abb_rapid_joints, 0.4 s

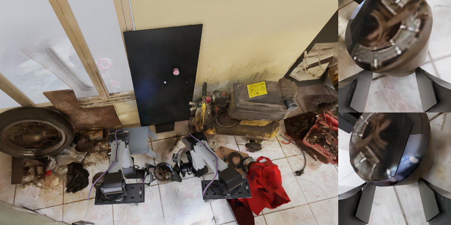R joints 25 208 79 77 -54 -16, 152 -14 57, -2 89 -46, 87 -22 -45, 74. L joints 5 208 81 29 68 119, 165 100 51, 4 -93 -37, -93 10 -34, 74. Camera -112 34 1413, 46 -3 -89, -4 -100 1
T_ROB_R: MoveAbsJ [24.5,208.3,79.3,76.6,-54.2,-16.1], vmax, fine, tool0;
T_ROB_R: g_MoveTo 73.9;
T_ROB_L: MoveAbsJ [5.0,207.8,81.2,29.4,68.0,119.4], vmax, fine, tool0;
T_ROB_L: g_MoveTo 73.7;

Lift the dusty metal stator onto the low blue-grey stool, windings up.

T_ROB_R: MoveAbsJ [25.5,208.1,79.4,79.7,-55.4,-17.6], vmax, fine, tool0;
T_ROB_R: g_MoveTo 87.0;
T_ROB_L: MoveAbsJ [3.1,207.2,79.2,34.5,69.0,115.3], vmax, fine, tool0;
T_ROB_L: g_MoveTo 87.0;
